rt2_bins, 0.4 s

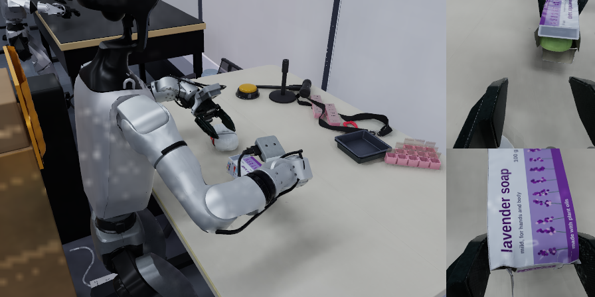R 247 -144 59, 5 76 -65, 100 -9 -3, 58. L 265 44 93, 18 -91 -37, -98 -20 2, 53. Camera -193 -736 612, 43 73 -53, 86 -50 0

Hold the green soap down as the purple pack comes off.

0 126 129 128 128 128 128 198 123 96 129 126 126 97 111
